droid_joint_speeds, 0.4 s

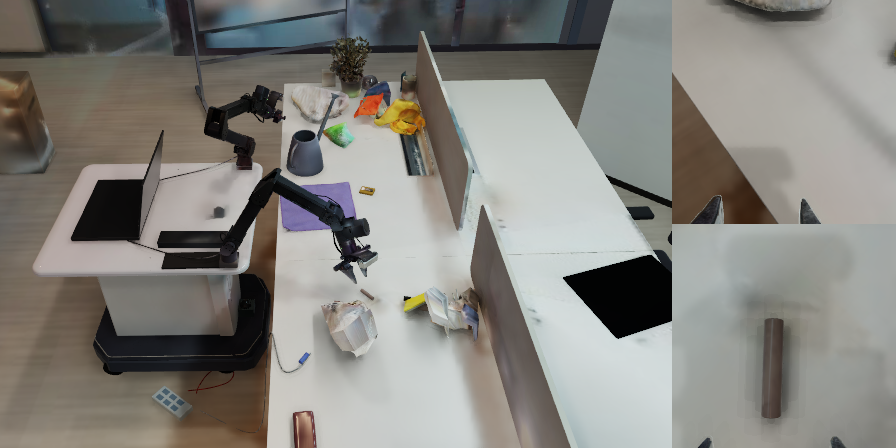R joints -14 117 92 -38 15 30, 470 -462 68, 33 -37 -87, -73 -68 1, 44. L joints 62 39 27 -27 9 5, 142 521 125, 46 61 -65, 80 -60 1, 31. Camera 355 -2011 1601, 2 77 -64, 100 -2 0

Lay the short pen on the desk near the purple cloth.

[0.00, 0.01, 0.01, 0.00, 0.00, 0.00, 0.51, 0.00, 0.00, 0.00, 0.00, 0.00, 0.00, 0.64]
